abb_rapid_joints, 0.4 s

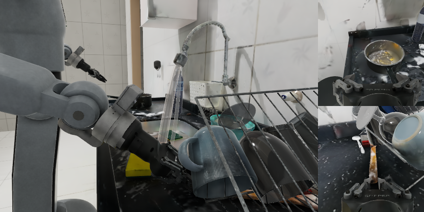R joints -110 58 49 105 52 -10 24, 325 -583 11, 69 -47 -55, -57 -82 0, 20. L joints 129 -72 -75 -135 -27 31 30, 296 356 159, 78 -18 -60, -23 -97 -2, 102. Camera 105 -843 245, 41 89 -20, 91 -42 0
T_ROB_R: MoveAbsJ [-110.4,57.8,48.6,105.3,52.0,-10.3,24.3], vmax, fine, tool0;
T_ROB_R: g_MoveTo 19.9;
T_ROB_L: MoveAbsJ [129.4,-72.1,-74.9,-135.3,-27.3,30.8,30.0], vmax, fine, tool0;
T_ROB_L: g_MoveTo 101.8;

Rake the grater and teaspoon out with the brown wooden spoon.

T_ROB_R: MoveAbsJ [-111.2,56.6,46.0,107.1,50.3,-10.3,22.5], vmax, fine, tool0;
T_ROB_R: g_MoveTo 0.0;
